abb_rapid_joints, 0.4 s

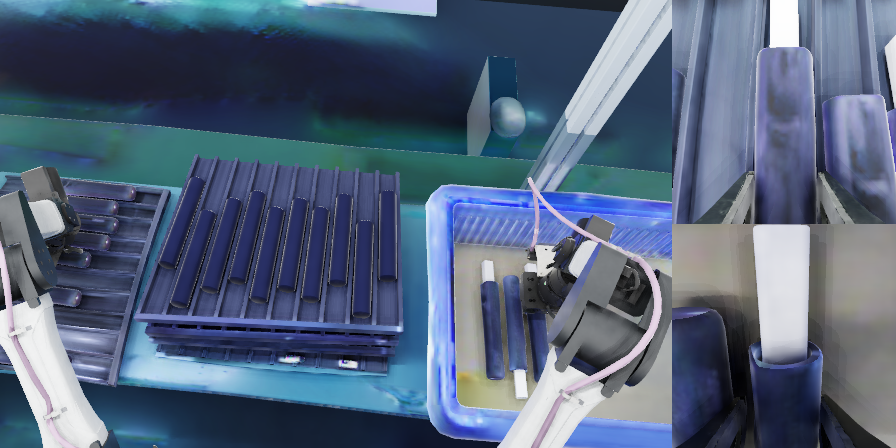R joints -25 139 84 -31 -2 -27, 388 -401 60, 8 1 -100, 4 -100 -1, 37. L joints 30 150 91 -8 -33 -51, 400 561 53, 2 63 -78, 100 -5 -1, 31. Camera 8 -46 1051, 46 3 -89, 10 -100 2
T_ROB_R: MoveAbsJ [-25.1,139.1,83.7,-30.6,-2.4,-27.0], vmax, fine, tool0;
T_ROB_R: g_MoveTo 36.9;
T_ROB_L: MoveAbsJ [29.5,150.0,91.3,-8.3,-32.9,-50.7], vmax, fine, tool0;
T_ROB_L: g_MoveTo 30.5;

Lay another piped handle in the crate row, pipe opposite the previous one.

T_ROB_R: MoveAbsJ [-25.9,136.1,86.3,-36.0,-2.8,-27.3], vmax, fine, tool0;
T_ROB_R: g_MoveTo 36.0;
T_ROB_L: MoveAbsJ [29.5,142.8,90.5,-15.2,-32.5,-50.9], vmax, fine, tool0;
T_ROB_L: g_MoveTo 0.0;
